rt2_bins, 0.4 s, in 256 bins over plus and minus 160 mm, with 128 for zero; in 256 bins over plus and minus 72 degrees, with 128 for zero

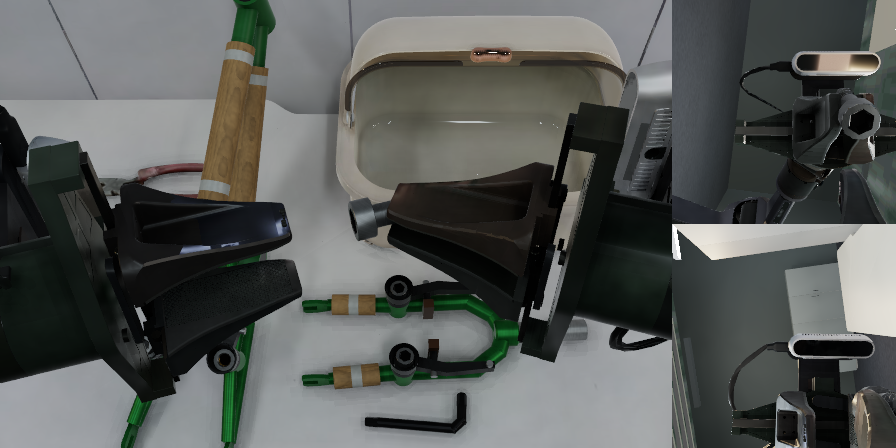R 191 -27 538, 31 95 -5, -13 -2 -99, 12. L 163 47 549, 28 -96 -3, 16 1 99, 33. Camera -13 -8 852, 54 6 -84, 3 -100 -5

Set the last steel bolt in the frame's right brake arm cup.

0 128 128 128 128 128 128 255 134 117 126 126 127 129 168
